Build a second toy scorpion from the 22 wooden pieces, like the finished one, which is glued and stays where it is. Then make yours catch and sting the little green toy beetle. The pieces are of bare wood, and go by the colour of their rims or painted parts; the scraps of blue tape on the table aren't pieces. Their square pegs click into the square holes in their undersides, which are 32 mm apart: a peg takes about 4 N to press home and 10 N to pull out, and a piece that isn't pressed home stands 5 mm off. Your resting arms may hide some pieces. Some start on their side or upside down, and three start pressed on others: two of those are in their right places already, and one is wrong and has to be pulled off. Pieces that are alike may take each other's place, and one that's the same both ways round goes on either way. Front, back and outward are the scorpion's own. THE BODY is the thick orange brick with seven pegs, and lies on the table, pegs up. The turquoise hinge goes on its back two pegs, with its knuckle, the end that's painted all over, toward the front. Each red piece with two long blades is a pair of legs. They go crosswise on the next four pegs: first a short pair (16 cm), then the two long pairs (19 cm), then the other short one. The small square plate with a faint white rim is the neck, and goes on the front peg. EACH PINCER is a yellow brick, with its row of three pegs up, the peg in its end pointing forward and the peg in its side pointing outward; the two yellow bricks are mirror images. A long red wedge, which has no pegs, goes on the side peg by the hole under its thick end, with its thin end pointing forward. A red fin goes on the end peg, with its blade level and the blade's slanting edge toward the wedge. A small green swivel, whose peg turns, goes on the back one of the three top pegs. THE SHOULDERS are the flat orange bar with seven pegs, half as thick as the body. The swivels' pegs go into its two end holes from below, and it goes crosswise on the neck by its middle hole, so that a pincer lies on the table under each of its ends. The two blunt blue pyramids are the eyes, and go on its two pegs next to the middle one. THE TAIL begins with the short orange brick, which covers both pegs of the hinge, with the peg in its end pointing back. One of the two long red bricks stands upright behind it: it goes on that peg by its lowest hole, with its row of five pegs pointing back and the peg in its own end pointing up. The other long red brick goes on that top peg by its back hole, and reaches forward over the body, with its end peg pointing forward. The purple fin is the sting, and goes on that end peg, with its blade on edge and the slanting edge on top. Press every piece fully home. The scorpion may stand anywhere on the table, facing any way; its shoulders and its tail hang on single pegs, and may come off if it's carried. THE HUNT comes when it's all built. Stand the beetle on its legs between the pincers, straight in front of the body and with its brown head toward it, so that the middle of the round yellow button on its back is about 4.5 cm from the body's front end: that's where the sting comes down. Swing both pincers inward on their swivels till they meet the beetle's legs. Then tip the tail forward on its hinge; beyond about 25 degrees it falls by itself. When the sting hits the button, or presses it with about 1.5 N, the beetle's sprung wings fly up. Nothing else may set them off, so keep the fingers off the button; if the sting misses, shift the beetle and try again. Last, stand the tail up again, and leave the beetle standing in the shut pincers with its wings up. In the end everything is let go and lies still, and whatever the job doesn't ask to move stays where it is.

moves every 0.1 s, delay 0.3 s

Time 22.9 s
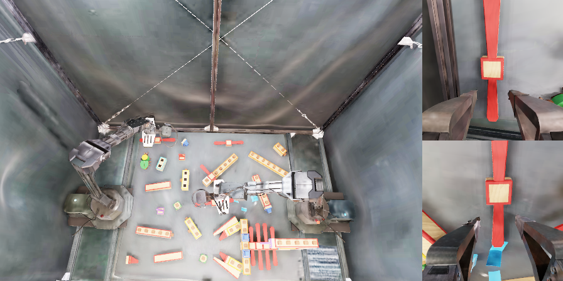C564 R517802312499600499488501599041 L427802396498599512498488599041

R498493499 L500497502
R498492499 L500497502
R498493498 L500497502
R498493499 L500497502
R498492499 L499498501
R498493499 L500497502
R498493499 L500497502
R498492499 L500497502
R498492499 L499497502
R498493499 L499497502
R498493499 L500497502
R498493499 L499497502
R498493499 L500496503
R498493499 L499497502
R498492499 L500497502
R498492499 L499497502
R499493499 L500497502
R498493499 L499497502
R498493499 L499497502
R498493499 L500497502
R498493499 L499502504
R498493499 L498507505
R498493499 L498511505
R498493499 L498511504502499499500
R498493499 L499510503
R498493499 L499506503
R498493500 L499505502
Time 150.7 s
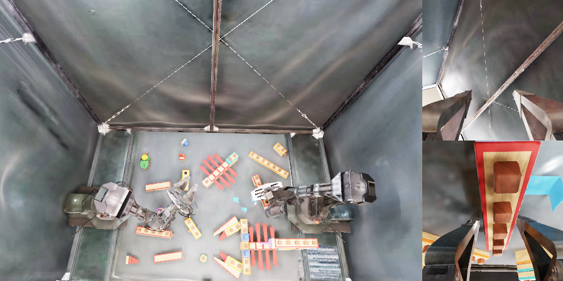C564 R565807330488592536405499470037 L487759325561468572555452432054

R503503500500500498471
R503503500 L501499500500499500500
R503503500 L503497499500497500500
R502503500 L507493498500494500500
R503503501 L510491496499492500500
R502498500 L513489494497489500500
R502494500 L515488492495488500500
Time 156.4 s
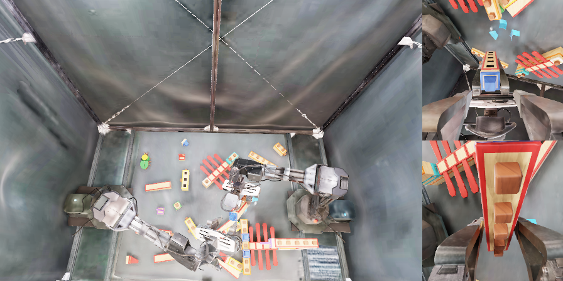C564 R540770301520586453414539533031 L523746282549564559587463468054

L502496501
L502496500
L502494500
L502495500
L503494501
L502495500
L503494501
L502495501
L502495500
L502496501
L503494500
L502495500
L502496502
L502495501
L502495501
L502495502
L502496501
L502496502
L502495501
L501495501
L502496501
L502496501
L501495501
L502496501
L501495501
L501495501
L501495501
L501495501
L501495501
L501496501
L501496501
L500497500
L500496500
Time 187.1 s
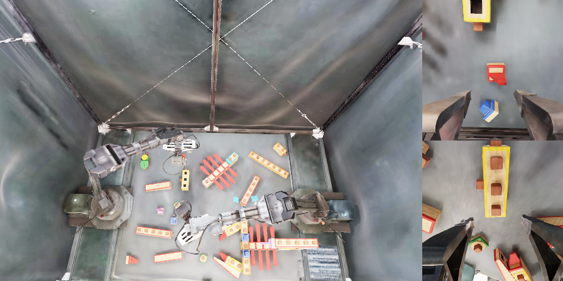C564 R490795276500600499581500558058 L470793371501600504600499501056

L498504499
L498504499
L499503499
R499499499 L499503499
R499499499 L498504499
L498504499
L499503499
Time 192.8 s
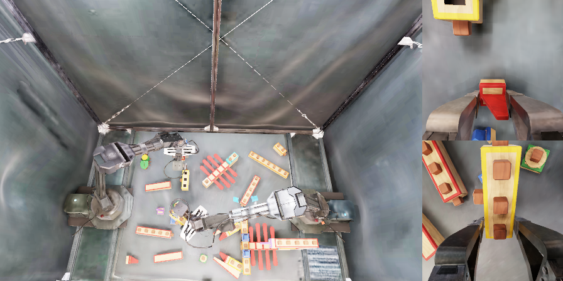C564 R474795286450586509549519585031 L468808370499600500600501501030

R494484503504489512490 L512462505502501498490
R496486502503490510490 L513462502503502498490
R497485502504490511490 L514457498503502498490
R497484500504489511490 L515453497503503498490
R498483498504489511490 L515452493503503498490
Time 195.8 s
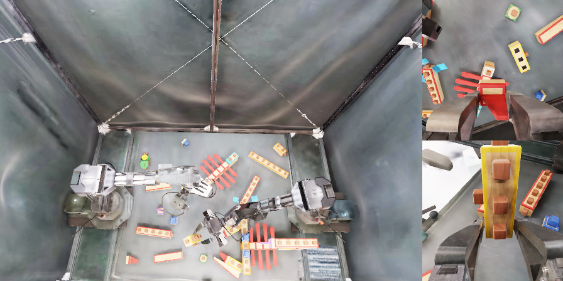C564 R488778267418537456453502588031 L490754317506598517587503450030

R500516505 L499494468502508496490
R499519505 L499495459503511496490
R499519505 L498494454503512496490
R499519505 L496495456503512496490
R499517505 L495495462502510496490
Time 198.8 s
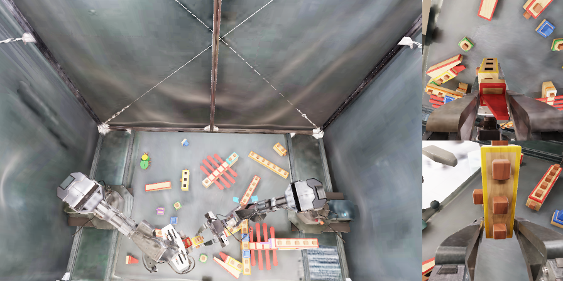C564 R490786266418534453450501587031 L483762263530594517549500413030

R499504504 L502501501
R499504503 L502500501
R499503503 L502499501
R499503504 L502500501
R499504504 L502500501
R499504503 L503500500
R499504504 L502500501
R500505504 L502499501
R499503503 L502500501
R499504503 L503499500
R499502502 L503499500
R499503503 L502499501
R499503503 L502499501
R500502502 L502500501
R499502503 L502499501
R499502503 L502500500
R499502502 L503499500
R499502503 L502499501
R499502502 L502499501
R499501502 L503499500
R499500502 L502499500
L503499500
L502500501
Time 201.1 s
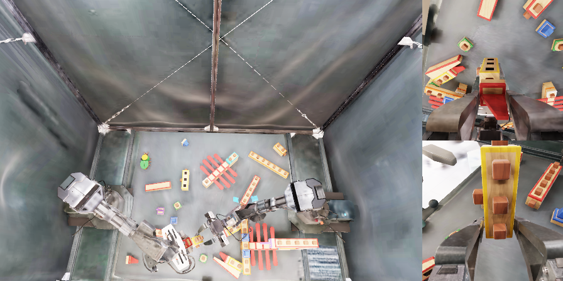C564 R490787266418535454451501587031 L483763263530594517549500413030

L502498501
L503501500
L503502499
L503504498
L503504498
L503503499
L502503499
L502502500
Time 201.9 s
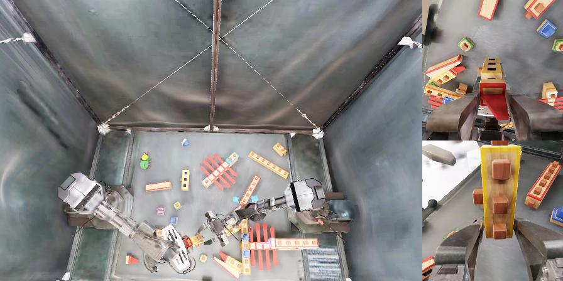C564 R490787267418535454451501587031 L484763262530594517549500413030

L502501500
hold
hold
L502500499
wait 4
L501501500501500500490
L501503501
L501503501501500501490
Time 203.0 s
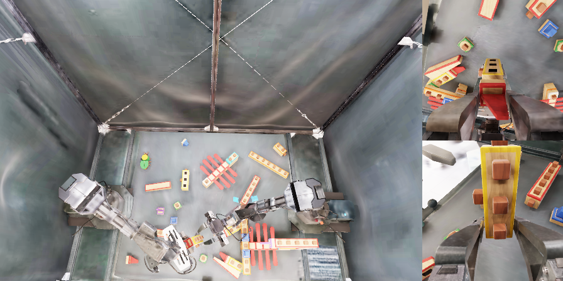C564 R490787267418535454451501587031 L484764262530594517549500413030

L501503502
L501502501
L501502501
L502502501
L501502501500499501490
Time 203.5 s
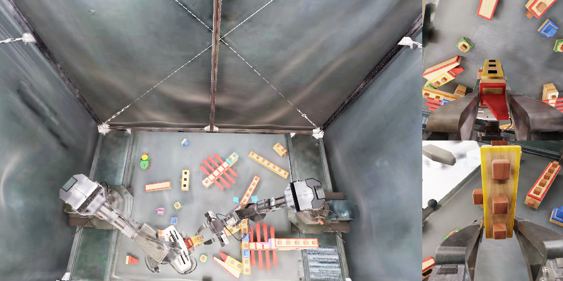C564 R490787267418535454451501587031 L484766263529594518549501413030

L501503502
L501502501
hold
hold
hold
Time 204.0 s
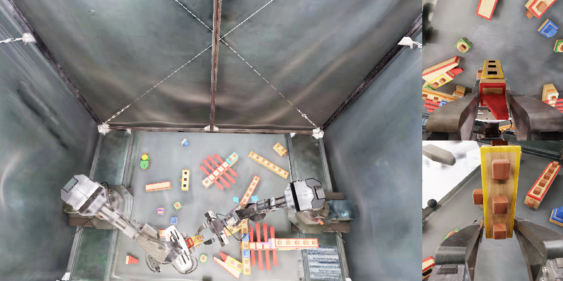C564 R490787267418535454451501587031 L485767263529594519550502413030

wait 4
R499496499499500502490 L501502501
R498492498 L501504502501500501490
R497489498499500503490 L501507503
R495486498499500503490 L500508504503499501490
R495483497498500504490 L500509505503499503490
R494481496498500504490 L501508505501499504490
R494480496498500505490 L502507506499500503490
R494479496498500505490 L502509507498500502490
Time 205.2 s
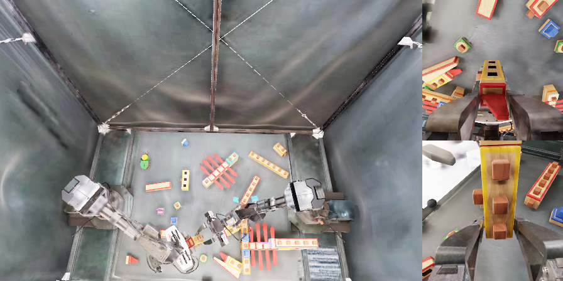C564 R490787267418535454451501587031 L485768263528594520550503414030

R493478496498500505490 L499510507500500500490
R494479496498500505490 L497511505501500499490
R493478497498499506490 L497509504502500500490
R493477496498499506490 L496510503503499503490
R493477495498499506490 L498509503503499503490
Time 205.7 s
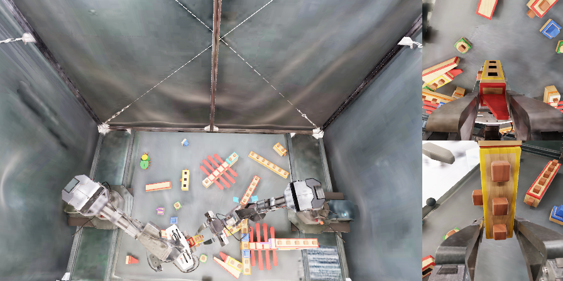C564 R490788267418536454452501588031 L486769263528594517550501413030

R494478495498499506490 L500507502502500503490
R493477494498499506490 L499507502501500503490
R493477495497499506490 L498508502
R493477495498499506490 L498507503
R493476495498499507490 L498507503
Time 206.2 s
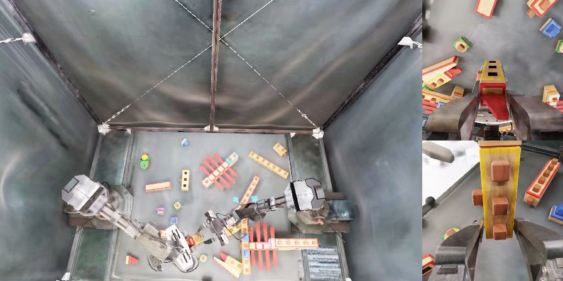C564 R490788268419536454452501587031 L486769264529594519550502413030

R493477494498499506490 L498508502502500503490
R493476495497500506490 L498507502
R493477495497500506490 L498508503
R493476495498499506490 L498507503
R493477495498499506490 L498507503
R494481496498500505490 L499505502501500502490
R496486496498500504490 L500503501500500501490
R497489497498500503490 L500501500
R498493498 L500500500
R499496498498500502490 L500498499500501500490
R500498499499500501490 L500498499
R501499499 L501497499
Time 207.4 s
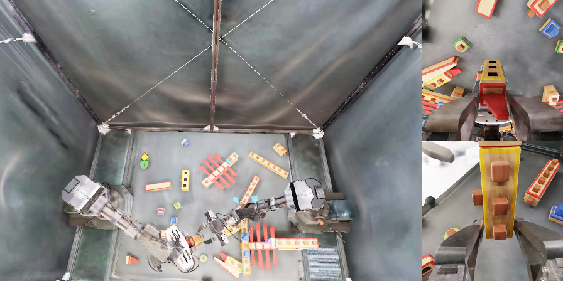C564 R490788268419536454451501587031 L486769264528594519550502414030

R502503500499500500490 L501497498
R503505499500500499490 L501495498500501499490
R503505500 L501495498
R503507501 L501494497
R504509501 L501493497
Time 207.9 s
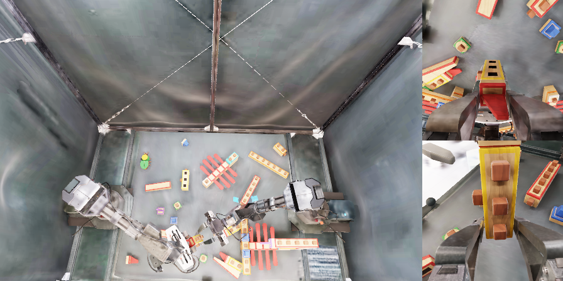C564 R490788267418535454451501587031 L486769263528594519551502414030

R504508501 L501493497
R504508500 L501493497
R504507501 L501494498
R504508501500500497490 L501494498
R504507501 L501494498
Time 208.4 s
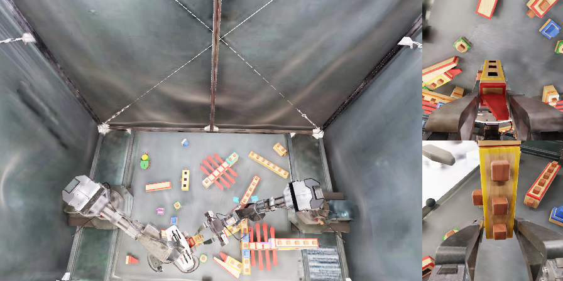C564 R490788267418534454451501587031 L486769263528594519551502414030

R504508501 L501494498
R504508501 L501494497
R503507501 L501494497
R503507502 L501493497
R504508501 L501494498
R504507500 L501494497
R504508501 L501494498
R504507500 L501494498
R504507501 L501494498
R503507501 L501493497
R504508501 L501493498
R504508501 L500495497
R504508501501501497490 L501495498
R504508501 L500495497
R504508501 L501495497
R504507501 L501495498
R504508501 L501495498
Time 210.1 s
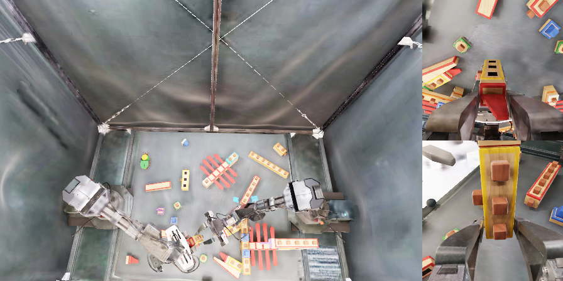C564 R490788267418534454451501587031 L486769263528594519551503414030

R504507501 L501494497
R504507501 L501495498
R504508501 L501495497
R502503500501500499490 L501497498
R501499499 L500499499
R501498499500500500490 L500500499
R500495499 L500501500500501500490
R499495500 L499500500500501500518
R499496500 L499500501500501500518
R500496498 L499499500500501500515
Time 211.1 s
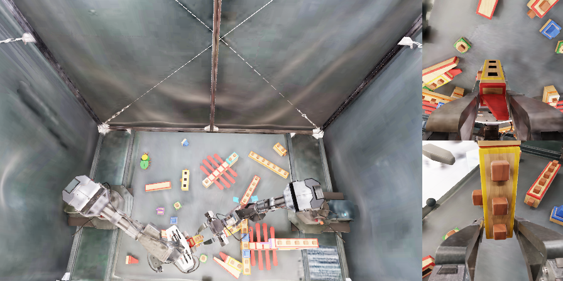C564 R490788267418534454451501587031 L486769263528594519551502414030

R499495499
R500495499
R499494499
R499495499
R500495499 L498496500
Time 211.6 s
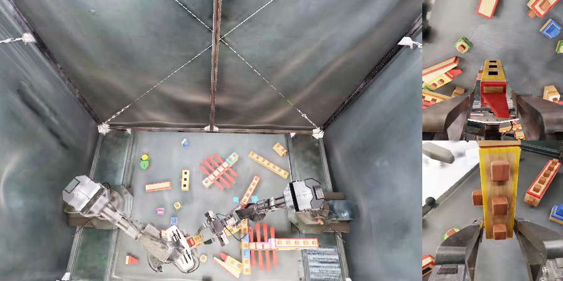C564 R490788267418535454452501588031 L486769263528594519550502414046

R500494498 L496491499
R500494498 L494483498
R499495499 L494475495
R499495499 L490466492
R500494498 L488460490500500500500
R500494498 L483467487501505497500
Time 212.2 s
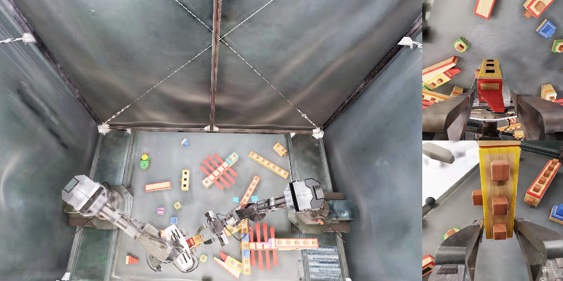C564 R490788267418535454452501588031 L485766264527594519550503414046

R499494499 L479476484501510494500
R499494499 L479498481500515492507
R499495499 L479519481500518492507
R499494498 L485534484500516494508
R500494498 L489539487501513496500
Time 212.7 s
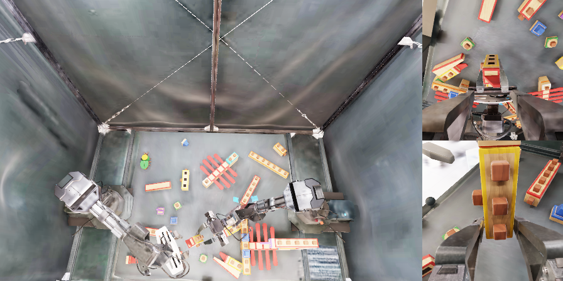C564 R490788267418535454452501588031 L478754259534593517543501410049

R499495499 L493535491501509498500
R499494499 L493536492501508499500
R500494498 L493540493501507500500
R499494498 L493534494501505501500
R499495499 L493535495501505502500
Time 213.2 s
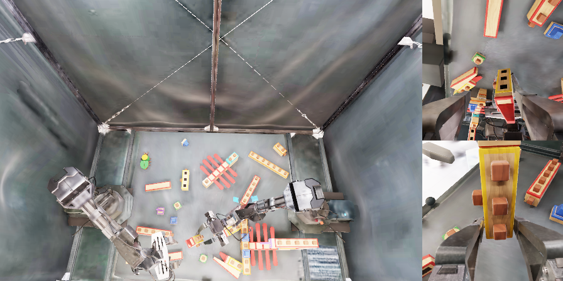C564 R490788267418535454452501588031 L473766254542590510526499403057

R499494499 L492539497501505502500
R500496498 L491542497501505503500
R500495498 L490540498501504503500
R499494499 L492527499501503503500
R499494499 L492524499501503502500
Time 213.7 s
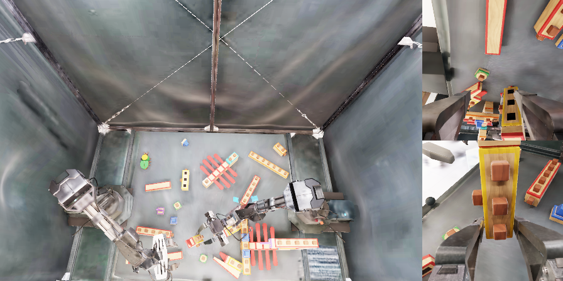C564 R490788267418535454452501588031 L471780252542590507518499402057

R499494499 L492524500500502503500
R499495499 L491522500501502503500
R499494499 L494520500
R500495498 L495519501
R499495499 L495519501
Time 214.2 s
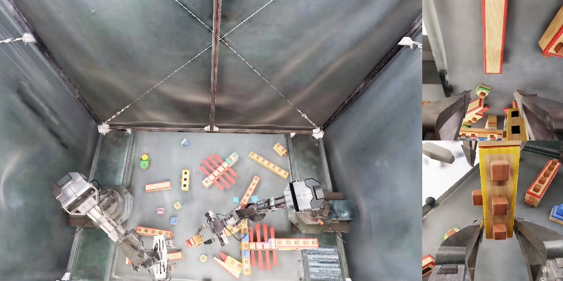C564 R490788267418535454452501588031 L469790251540591504514499401057

R499495498 L495515501
R499494499 L495514500
R499494499 L496514500
R499494498 L495515500
R499495499 L496512500
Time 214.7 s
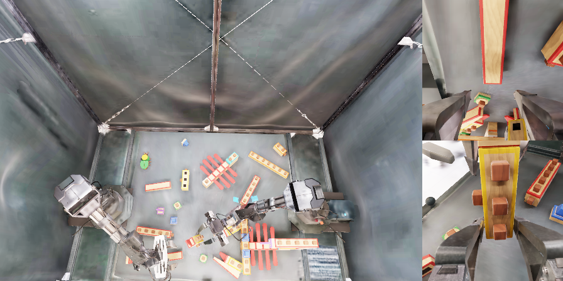C564 R490788267418535454452501588031 L468794251540592504514499401057

R500495498 L495512501
R499494499 L495512501
R499495499 L496509501
R500495498 L495508501
R499494499 L496507501
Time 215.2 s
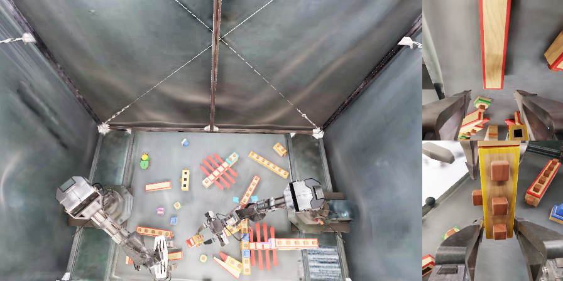C564 R490788267418535454452501588031 L468797251540592504514499401057

R499493498 L496507501
R499494499 L496506501
R499494499 L496506501
R499495499 L496506501
R499495499 L496506501
R500494498 L496506501
R499494499 L496506501
R499495499 L496506501
R500494498 L495507502
R499493498 L496506501
R500495498 L496506501
R500495498 L496506501
R499495499 L496506501
R499494499 L496506501
R499495498 L496506501
R499493498 L496506501
R499494499 L497505500
R500494498 L497504500
R500494498 L497504500
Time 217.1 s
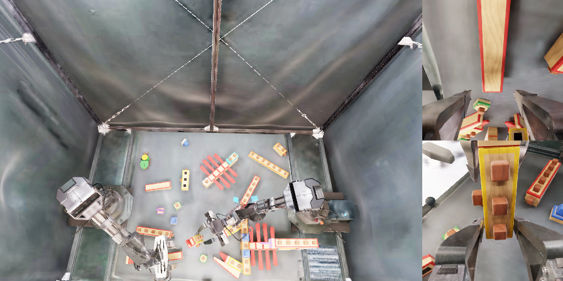C564 R490788267418535454452501588031 L468798252540592505514499401057

R499494499 L496505500
R500494498 L497504500
R499494499 L497504500
R499495499 L496509500
R499494499 L495513500
R499493498 L496518501
R499495499 L497520501
R499495499 L497519500
R499494499 L498517500
R500495498 L498514499
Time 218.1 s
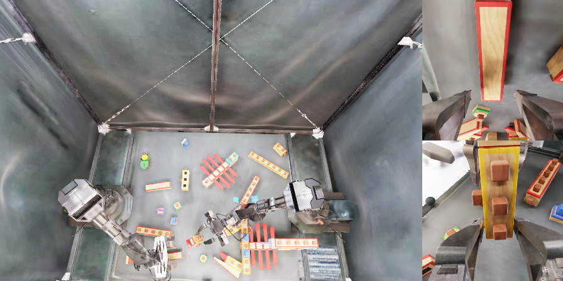C564 R490788267418535454452501588031 L467802252539592505514499401057

R499495498 L498511501
R499495498 L498507501501501501460
R499494499 L498504501501501501460
R499495499 L498503501501500501460
R499495499 L499502501500500501469
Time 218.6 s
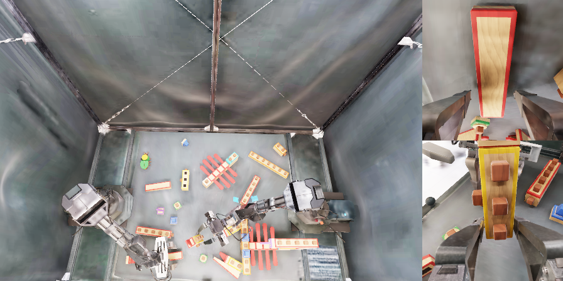C564 R490788267418535454452501588031 L467808251539592505514499401044

R499495499 L498502501500500501469
R499495499 L498502501500501501469
R499493498498500501490 L499502501
R498491500496501501490 L499502501
R498488500494503500490 L499502501
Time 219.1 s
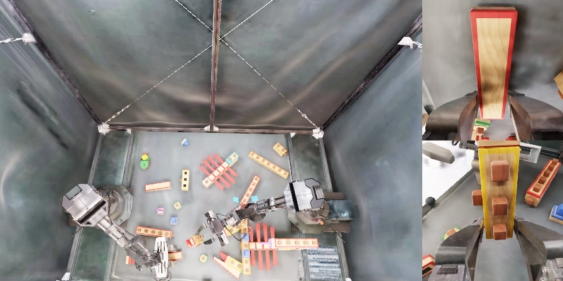C564 R490788267418535454452501588031 L467808251539592505513500401031

R498486501492504499490 L499502501
R496481503489506498490 L499502501
R497480503487506498490 L499502501
R496476504484508498490 L499502501
R496473505482509497490 L499502501
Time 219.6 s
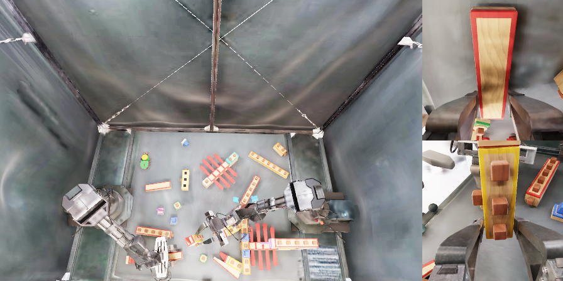C564 R489786268417534455455509589031 L467808251539592505513500401031

R495471507481510497490 L498502501
R496471507481509497490
R496471507480509497490 L499502501
R496472506480508497490 L498503502
R496472508480508497490 L499502501
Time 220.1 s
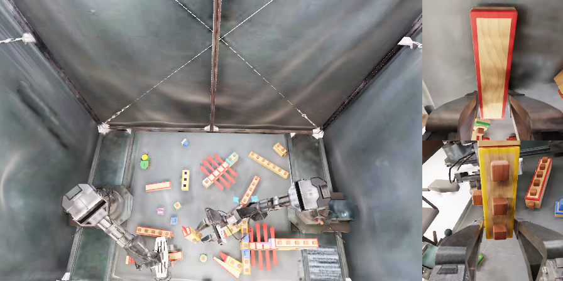C564 R488779269414528458468536588031 L467808251539592505513500401031

R497471507480508498490 L498503502
R497470508480508498490 L499502501
R498471507480508498490 L499502501
R498471508480507499490 L499497501
R499471508479507499490 L499492501
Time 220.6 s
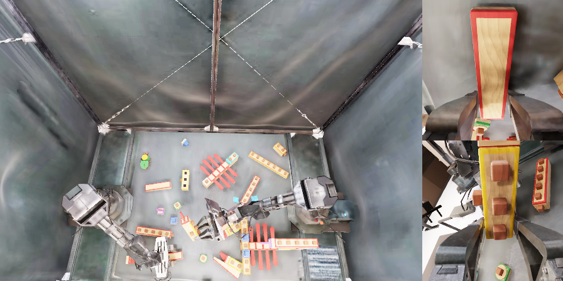C564 R486769272410521461483564575031 L467808251539592505513500401031

R499472508479506499490 L500481501
R500472507479506499490 L502471500500499499490
R500474507481505499490 L511463497499496497490
R501476506483504500490 L517459496498494495490
R501481505488503501490 L516466495498494495490
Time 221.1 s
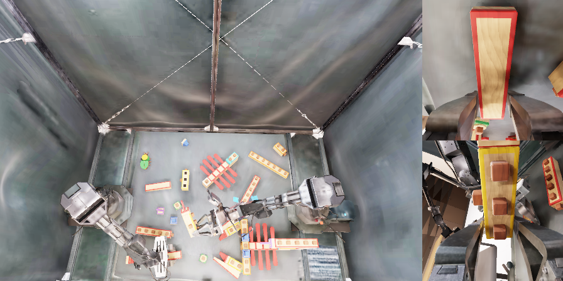C564 R486760274407514465494586550031 L466806252537593506513501401031

R501483505490503501490 L516465496498494496490
R501484504490502501490 L518461497498492495490
R501484504490502501490 L519455498497491495490
R501487502493501501490 L514466498497494496490
R501487503493501501490 L513466501496491496490
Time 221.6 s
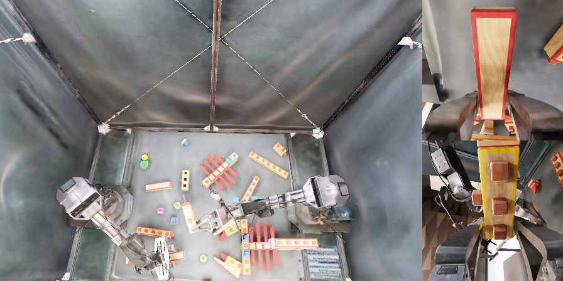C564 R486753276405508469499596529031 L471792251541591508520500402031

R501487504491502501490 L514461503495487496490
R500487505492502501490 L513461504495487496490
R501488503492501501490 L512459506494486496490
R502489504491502501490 L511455507493484496490
R501490503493501501490 L510460507493485497490
